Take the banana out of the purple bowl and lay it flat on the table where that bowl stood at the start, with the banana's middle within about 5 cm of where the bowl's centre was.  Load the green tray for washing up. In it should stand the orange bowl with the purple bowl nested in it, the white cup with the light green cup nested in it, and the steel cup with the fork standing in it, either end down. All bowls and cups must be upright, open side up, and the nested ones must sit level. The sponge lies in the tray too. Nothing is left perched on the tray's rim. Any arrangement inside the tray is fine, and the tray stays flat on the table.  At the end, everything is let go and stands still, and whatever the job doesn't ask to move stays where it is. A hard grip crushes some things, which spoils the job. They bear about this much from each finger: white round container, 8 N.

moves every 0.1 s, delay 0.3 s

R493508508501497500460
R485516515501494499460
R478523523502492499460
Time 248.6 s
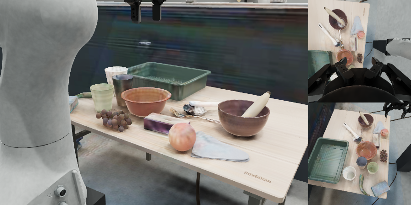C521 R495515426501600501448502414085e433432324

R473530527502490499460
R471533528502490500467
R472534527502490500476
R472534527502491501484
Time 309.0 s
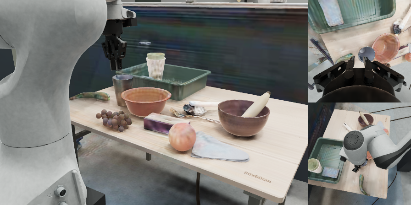C521 R465560496508599489563486424030e456437400

R502519507
R502516507
R502515507
R502515507
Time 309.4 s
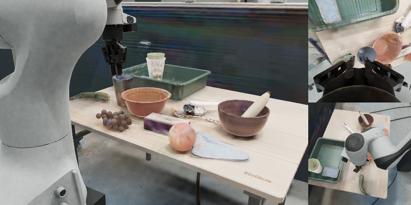C521 R465564495507599488563486424030e457438401

R502516507
R502514508
R502512508
R502510508
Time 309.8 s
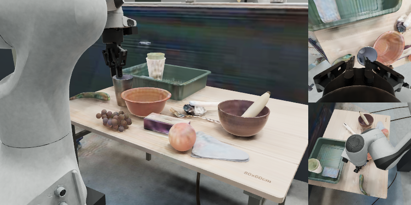C521 R465566495507599488563487424030e457439402

R502508508
R502507508
R502507507
R502505505
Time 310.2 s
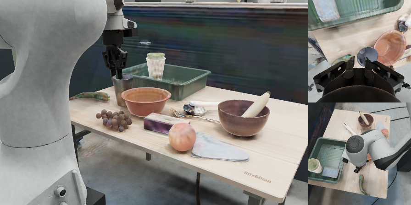C521 R465568494507599488563487424030e457439403

R502503504
R501500504
R501499503
R500498503
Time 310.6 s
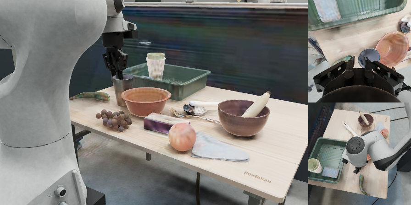C521 R466570496507599490564487424030e457440404

hold
hold
hold
hold
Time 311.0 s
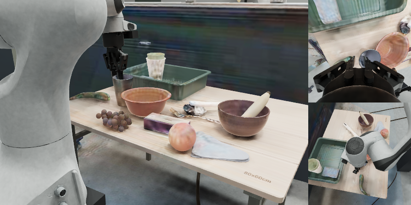C521 R466570497508599490564488424030e457440404

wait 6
R500499498499500500470
R500499499500500500470
R500499499500500500473
R500499500500500500482
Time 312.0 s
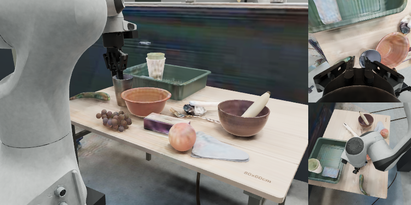C521 R466570497508599490563487424030e457440405

R500499500500500500490
R500500500500500500495
R500500499500500500495
R500500499500500500495
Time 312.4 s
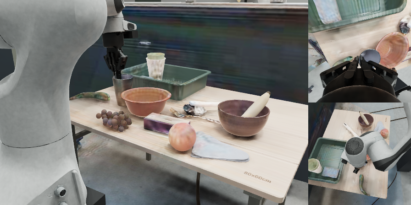C521 R466570497508599490563487424005e457440405

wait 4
R497491501
R494482503
R492474506
R492467508
R496465511
R500466513
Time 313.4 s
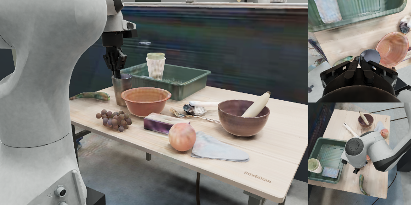C521 R465569497508599490563487424005e457440405

R508467520500499500495
R514467526500498501495
R520470530500496501495
R524474532500495502495
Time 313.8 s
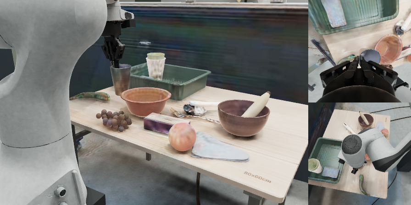C521 R464560500509599490563486424005e456439402

R526480533500495502495
R527484534499494502495
R526486535499494502495
R525485536499494502495
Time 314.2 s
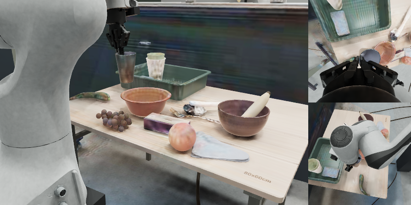C521 R468551506510599491564486424005e457439403

R526486538500494502495
R526487538500494502495
R527491539500493502495
R528496540499493501495
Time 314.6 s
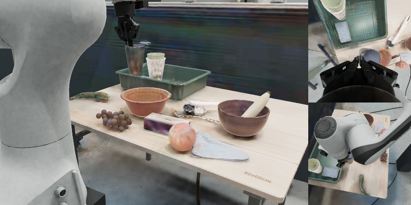C521 R477544515510599491566486426005e460443408

R527507539499493501495
R526517539500493501495
R521525534500493501495
R517528528500493501495
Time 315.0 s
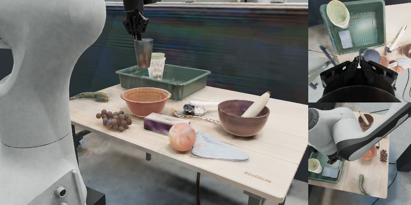C521 R483541523510599491569487428005e462448413

R513526522500494501495
R508517517500494501495
R506512514500495500495
R505509512501495500495
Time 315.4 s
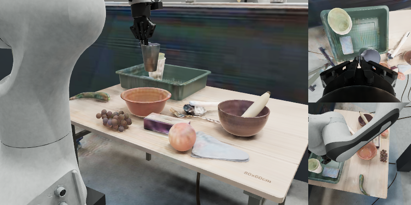C521 R490547531510599491571487431005e465459421

R504508510501495500495
R504509509501495500495
R504509510501495500495
R504510510501495500495
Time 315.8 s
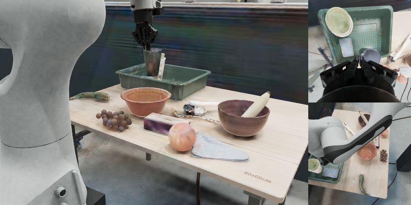C521 R491552534510599490572486432005e466463423

R505510511501495500495
R504508510502496500495
R504505510502496500495
R503503509502496500495
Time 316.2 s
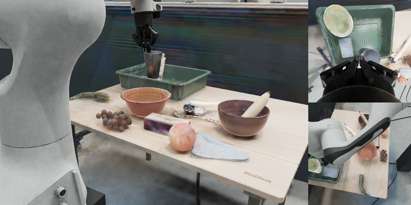C521 R492555534510599490573486433005e467465425

R503501510502496500495
R503500509502496500495
R503501509502496500495
R502501507502497500495
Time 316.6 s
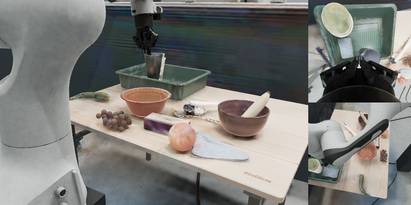C521 R492556534510599489573486433005e467466425

R501501506
R500501504
R499501502
R498500501
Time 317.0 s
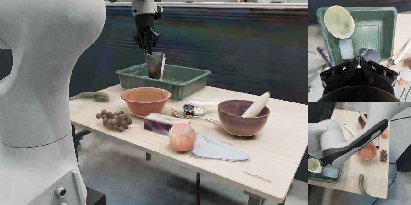C521 R493556535510599490575486435005e467467426

R498500500
R498499500
hold
hold
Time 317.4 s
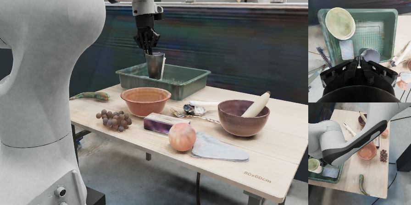C521 R493556537510599492575487436005e467468426

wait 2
R496510498
R493518497
R492524497
R493521496
R494519495
